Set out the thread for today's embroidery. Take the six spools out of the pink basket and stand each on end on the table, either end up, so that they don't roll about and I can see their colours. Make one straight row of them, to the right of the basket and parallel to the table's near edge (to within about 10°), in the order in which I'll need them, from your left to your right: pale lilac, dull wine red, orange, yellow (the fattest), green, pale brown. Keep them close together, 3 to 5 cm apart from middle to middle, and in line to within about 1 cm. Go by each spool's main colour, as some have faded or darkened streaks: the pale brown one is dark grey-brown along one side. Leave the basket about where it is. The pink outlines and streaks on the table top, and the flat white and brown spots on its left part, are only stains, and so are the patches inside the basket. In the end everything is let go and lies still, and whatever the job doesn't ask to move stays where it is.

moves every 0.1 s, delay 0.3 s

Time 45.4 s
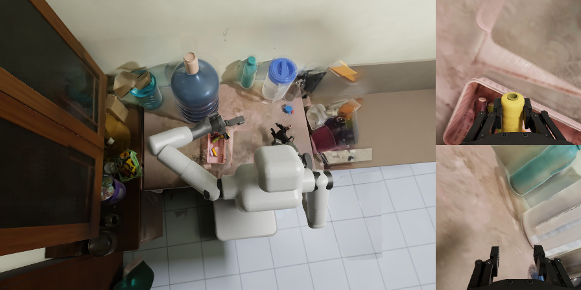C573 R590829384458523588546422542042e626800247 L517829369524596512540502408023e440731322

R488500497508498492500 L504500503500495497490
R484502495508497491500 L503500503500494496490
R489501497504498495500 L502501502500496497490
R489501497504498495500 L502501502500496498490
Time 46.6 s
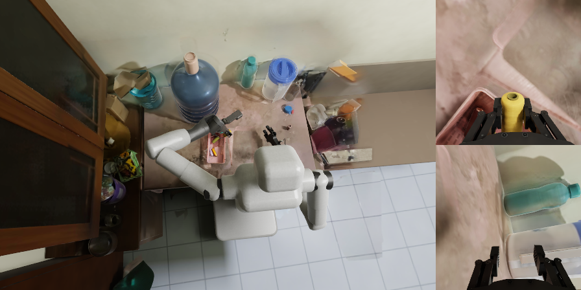C573 R576829380457513589516404521042e625800246 L520828373532592520560496420023e437734319

R487498498508498493500 L504500503500494497490
R484499497508497491500 L504500503500494496490
R490500498505498495500 L502501501500496497490
R490499499505498495500 L502501501500496497490
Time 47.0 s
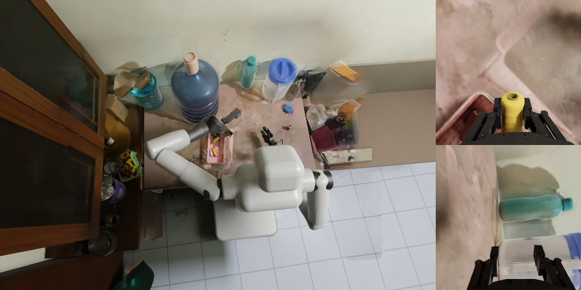C573 R572829379456509589506401513042e625800247 L521827374535591523566494425023e437735319

R486499498507498492500 L504500502500494497490
R483498497509497492500 L504500503500493497490
R489499498505498495500 L503500501500496498490
R490500498505498495500 L502501501500496497490
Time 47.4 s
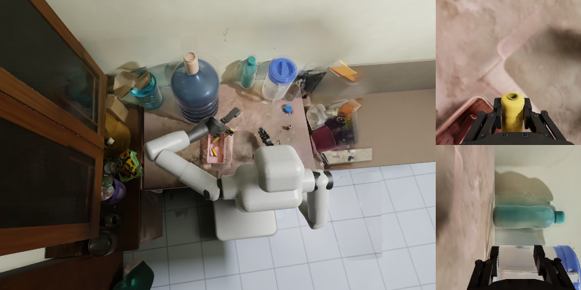C573 R567829378454506589495400504042e626800248 L523827375537589526571491430023e436736318

R487499497507498492500 L504500503500494496490
R484500497508497491500 L504500503500493496490
R489499498505498495500 L503500501500496498490
R484486497507497493500 L508489508500495497490
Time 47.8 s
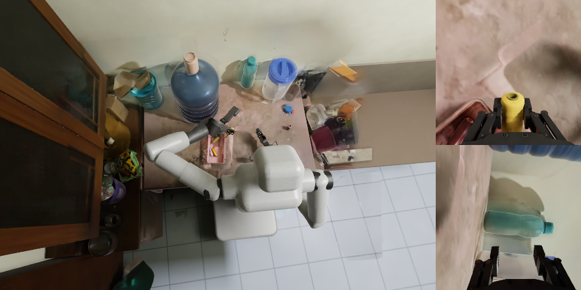C573 R563829377452503588485401495042e626801249 L524826376539588529575488435023e436737317

R476473494511496488500 L516476516500491495490
R471466494513496488500 L521469522501490494490
R470467493513496488500 L521468523502491494490
R470467493513496487500 L520469523502491494490
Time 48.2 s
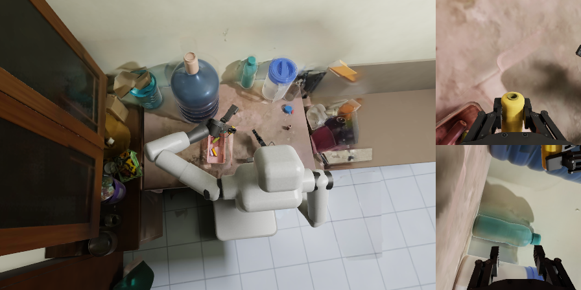C573 R557826376450500586472405484042e626802250 L527823378540586532581483443023e436738318

R471466493513496487500 L520469522501490495490
R483478496508497493500 L512481513501494497490
R494491499e505502506 L505493505
hold
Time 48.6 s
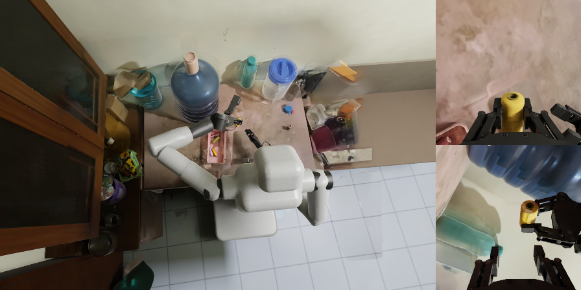C573 R545813373445496583455417466042e627803252 L535810387542582538586476455023e439735322

R498499500
hold
hold
hold
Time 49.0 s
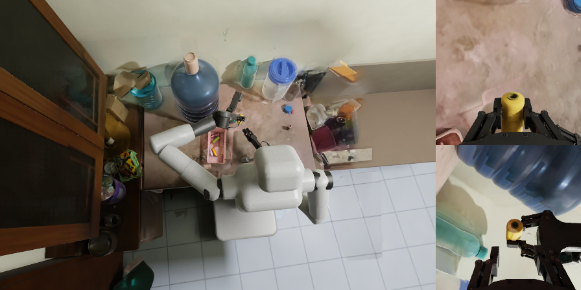C573 R543810372443494582453421462042e628804255 L537807389543581541587475458023e441734324

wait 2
R492501515498501501500e488509511
R476498541496501502500e468522532
R470492546496500502500e463523539
R483491525e480512523
R495497506
hold
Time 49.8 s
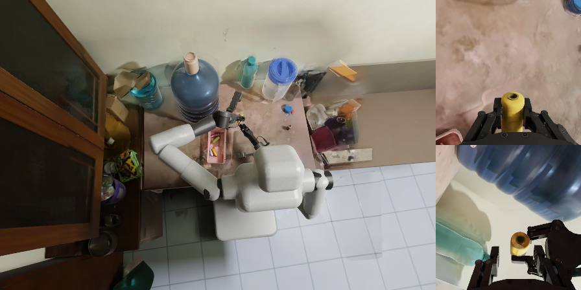C573 R537810382443497582453419465042e622808260 L537807389543581541587475458023e441734324

hold
hold
R500501500500500500472
R500501500500500500472
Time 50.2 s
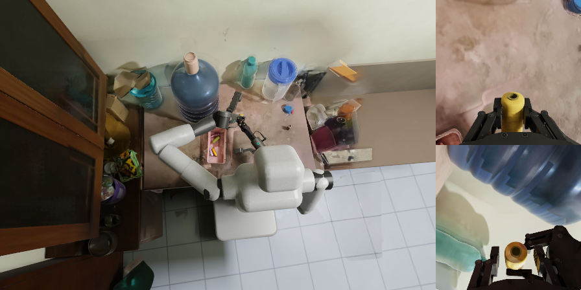C573 R534808386443497582454418466042e618811265 L537807389543581541587475458023e441734324

R500500500500500500483
R500499500500500500491
R500499500500500500491
R500499500500500500491
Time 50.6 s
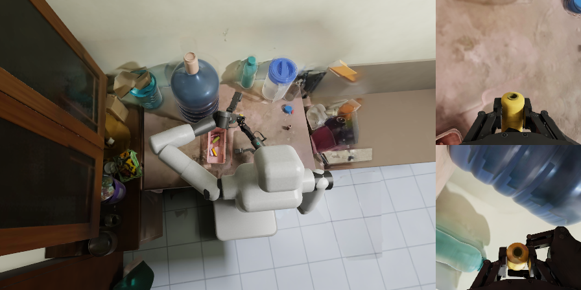C573 R534809386443498582454418466024e618811265 L537807389543581541587475458023e441734324

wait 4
L500500500500500500521
L500500500500500500521
L500500500500500500515
hold
hold
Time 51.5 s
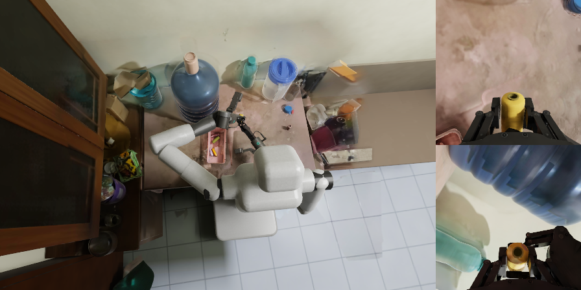C573 R534808386443498582454418466024e618811265 L537807389543581541587475458034e441734324

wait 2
L490482491
L481464482
L487469491
L497487499
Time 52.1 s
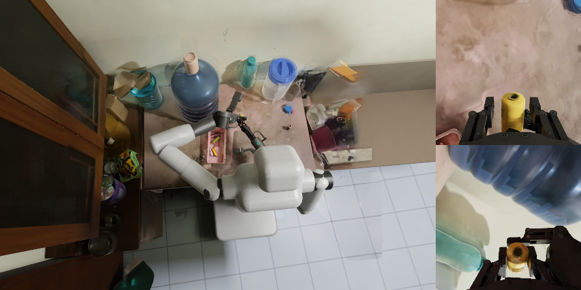C573 R534808386443498582454418466024e618811265 L537806388543581540587475458042e440734323

L500498499
hold
hold
hold
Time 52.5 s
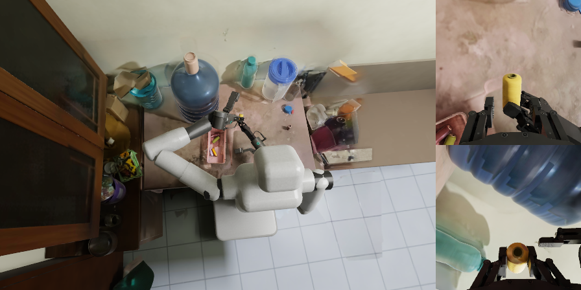C573 R534808386443498582454418466024e618811265 L533798385543581541587475458042e436731317

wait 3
R503501501499501501490e500500500
R510505506497503502490e501500500
R521510513493505503490e503500500
R531514518489507504490e505500501
R539515520486509505490e506499501
R543516520485509506490e507499501
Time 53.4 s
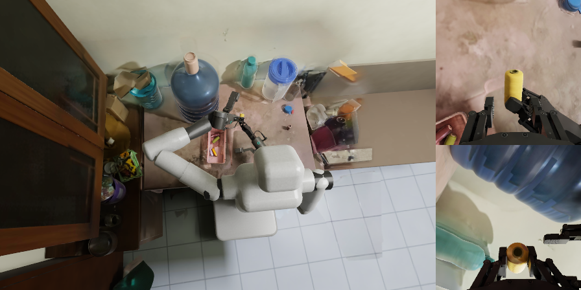C573 R537809388446499584455416470023e618811266 L532798385543581541587475458042e436731317

R545516518484509507490e508499502
R546516516483509508490e508499502
R543513512483508509490e508499502
R540511508483507510490e508499502
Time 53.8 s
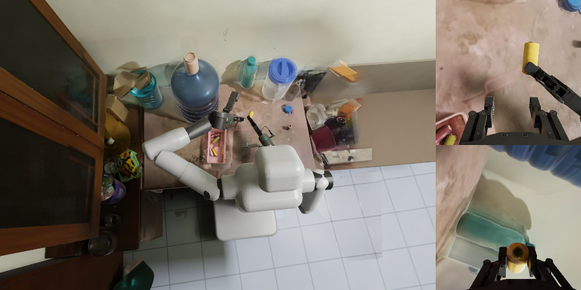C573 R552817395455513588462408495023e620810266 L532798385543581541587475458042e436731317

R535507504485505510490e508499502
R530504501486504510490e508499502
R525501499487502509490e508499502
R520497497490501508490e507499502
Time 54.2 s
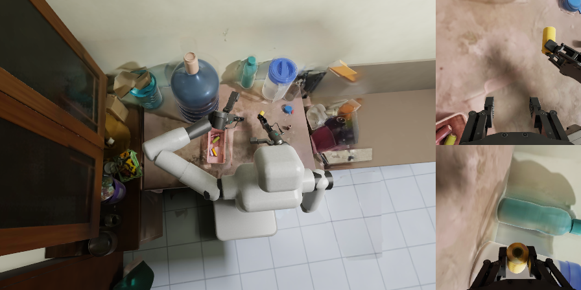C573 R569823399461530587477405523023e623810267 L532798385543581541587475458042e436731317

R516495497492500507490e507499501
R511495495493499506490e505499501
R508495497496500504490e504499501
R505496498498500502490e503499500
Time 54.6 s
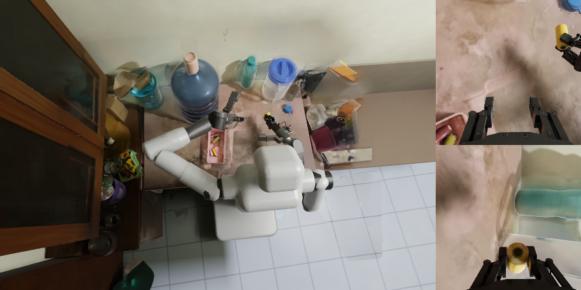C573 R577824398458540582491409540023e626810267 L532798385543581541587475458042e436731317

R502499499e501500500
hold
hold
hold
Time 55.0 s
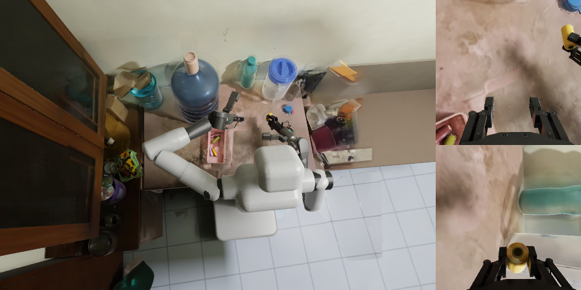C573 R580822396455542579496411545023e627809268 L532798385543581541587475458042e436731317

hold
R504502501498502501490e500500500
R514507503494506506490e497501500
R525513505488512512490e494502501
R534521504481517516490e492503502
R534524500477519521490e490503503
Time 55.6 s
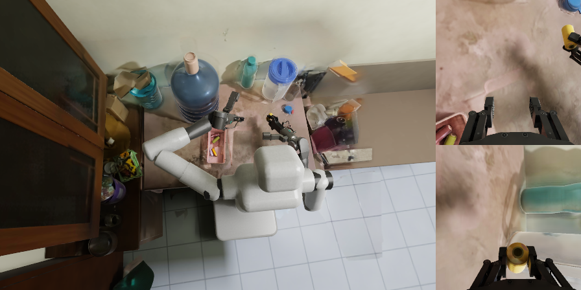C573 R581823396456543579499412548023e627810268 L532798385543581541587475458042e436731317

R530524494475519526490e489503503
R523521488475517529490e489503503
R515515485476515530490e489503503
R506508484478512529490e489503504
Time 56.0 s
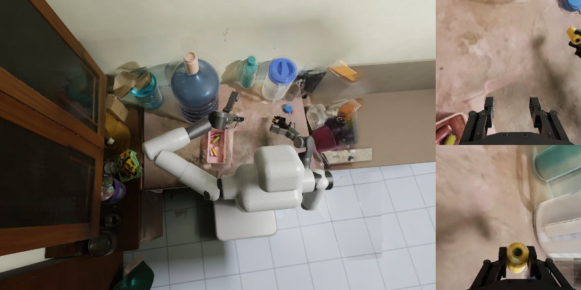C573 R593831396460554574535434567023e624811269 L532798385543581541587475458042e436731317

R500501486482509527490e490502504
R499497490487506522490e493502503
R500497494493503513490e496501502
R501499498497502504490e498500501
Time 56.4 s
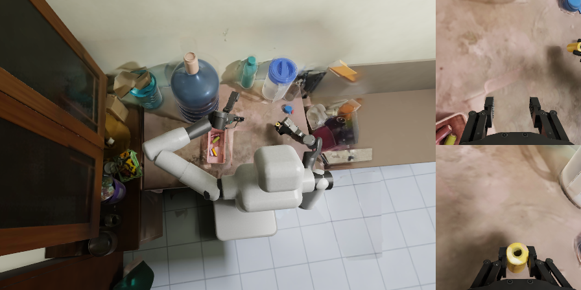C573 R597836389449557564568482571023e620812270 L532798385543581541587475458042e436731317

hold
hold
hold
hold
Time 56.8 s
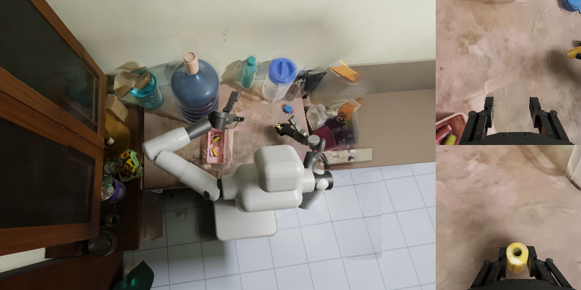C573 R596835387442554561573500569023e618812271 L532798385543581541587475458042e436731317

L500506498499503502500e503498504
L498524490496509508500e509493511
L491546480491515516500e517487520
L477561472486520523500e524481525
L457564469484520528500e529477526
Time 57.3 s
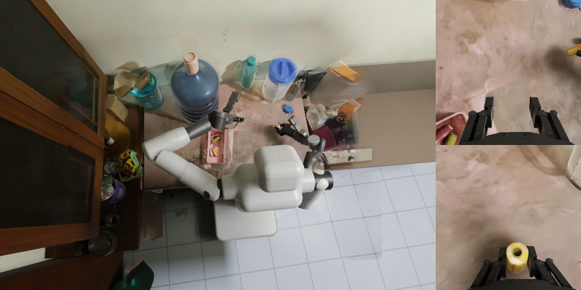C573 R596835387442555561573500569023e618812271 L532800384542582538586477455042e437730318

L437556470483518530500e531476523
L428541475484514530500e530477519
L432523484488508526500e525481514
L455510491493504516500e517487508
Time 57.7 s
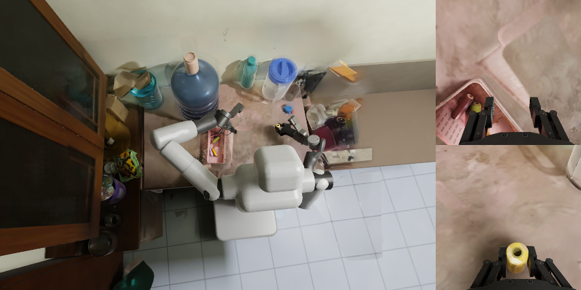C573 R596835387442555561573500569023e618812271 L520823372518598511575494434042e446723327

L480503498497501507500e507494503
L495501500
hold
hold
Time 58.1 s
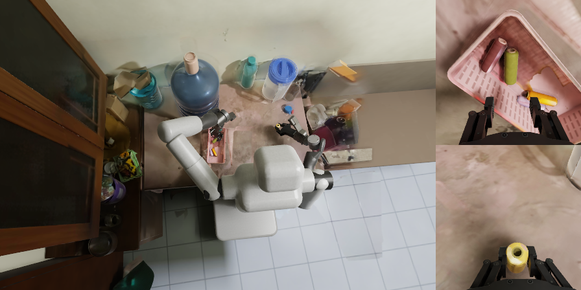C573 R596835387442555561573500569023e618812271 L498832366489599496568505426042e455716332

hold
hold
R499501500 L500507499499502499487
R499502501 L500513499499503499487
R499503500e517496496 L501515498499502498492
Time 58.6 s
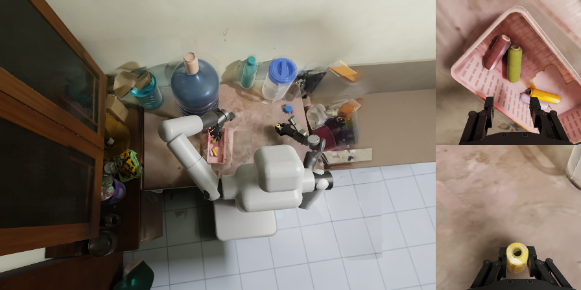C573 R596835387442555561573500569023e618812271 L497832366487599496568506426042e456716332

R500504501e521495495 L502515499499502498500e494517503
R500506497 L501511499e494515502
R499505498 L501512497498501499500
R500504499 L501513499499503499500
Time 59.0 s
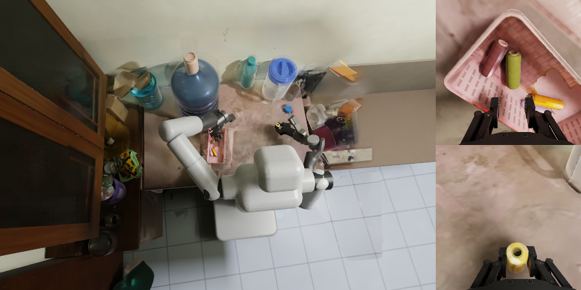C573 R596835388443554562573500568023e620812270 L497837366488599496565504424030e455720333

R500504499e510497497 L501515498499503498500
R499504499e511497497 L502515498498502498500
R500505498 L501511499
R499508499 L500512499
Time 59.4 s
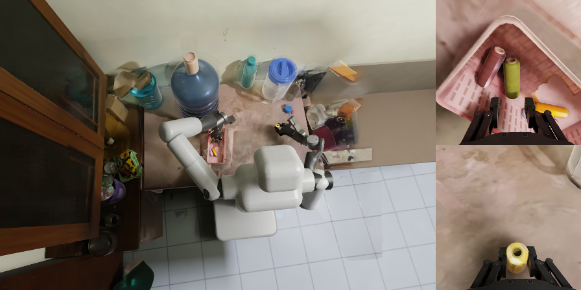C573 R596837388443554561573500568023e623811270 L497842365490599495562502422030e454725334

R500512499 L500514499e498514502
R500511499 L499512499e497514501
R500508499 L500507499
R500506499 L500505500
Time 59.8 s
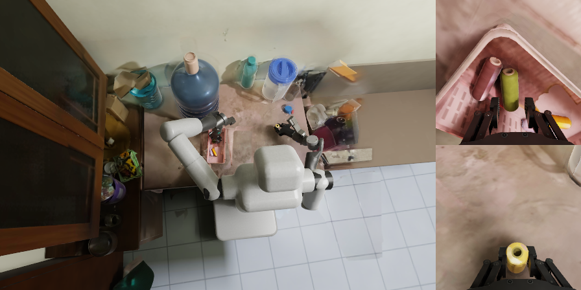C573 R596839388443554561573499569023e625810269 L497847365491599493561500421030e455728335

R499504499500500500515 L500503500500501500478
R500503499500500500515 L500501500500501500478
R500502499500499500512 L501500500500500500487
R500502499 L500500500500500500491
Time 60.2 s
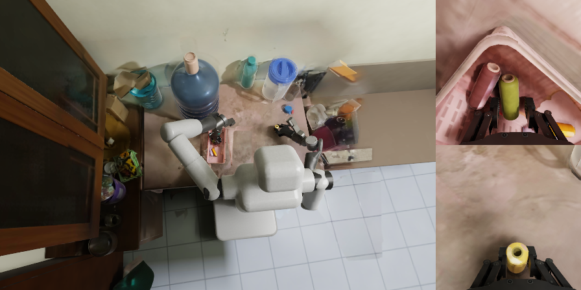C573 R596842388443554561573500569025e625810269 L497850365491599493561500421026e454731336

L500500500500500500491
L500500500500500500491
hold
R500495499 L500499500
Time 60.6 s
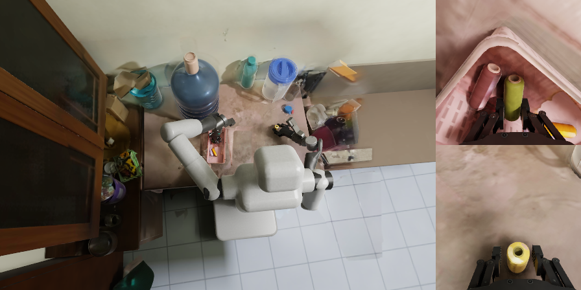C573 R596842388442554561572500569038e625810269 L497850365490599493561500420018e454731336

R500490500
R500488500 L500498500
R501490500 L500497500
R501490501 L500497500
R501491501 L500497501
R501492501 L500497501
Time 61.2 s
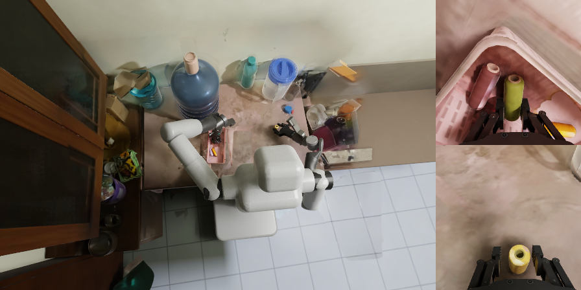C573 R596839387442555560572500569038e625810269 L497850365491599493561500420018e454731336

R501493501e507498499 L500498501
R500493501e507498500 L500498501
R500495500 L500498500
R500495500 L500497500
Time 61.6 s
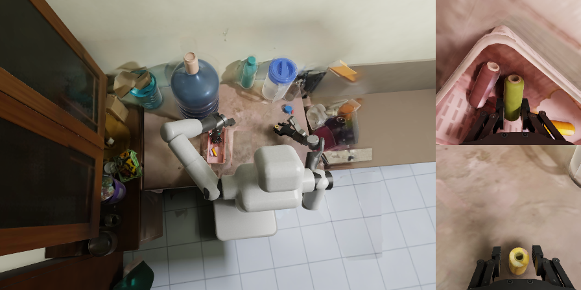C573 R596836387442555561572500569038e626810269 L497849365490599493561500420018e454731336

R500496500 L500498500
R500495500
R500496500 L500499501
R501496500
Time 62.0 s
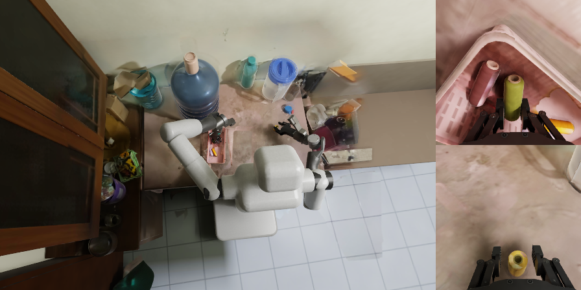C573 R596834388442555561572500569038e628810269 L497848365490599493561500420018e454730336

R501496500 L500498500
R501495501
R500495501
R500495501
